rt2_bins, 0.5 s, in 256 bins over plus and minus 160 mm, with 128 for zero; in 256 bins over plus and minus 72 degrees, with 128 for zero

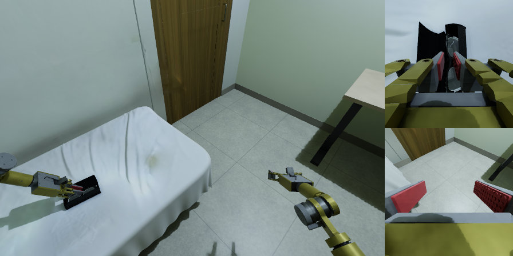R 576 -426 105, 77 -2 -64, -2 -100 1, 83. L 507 563 44, 28 -42 -87, -83 -55 0, 17. Base. Camera 59 0 888, 73 0 -68, 0 -100 0

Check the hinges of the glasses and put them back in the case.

0 128 128 128 128 128 128 0 125 126 117 128 128 129 236 128 128 128
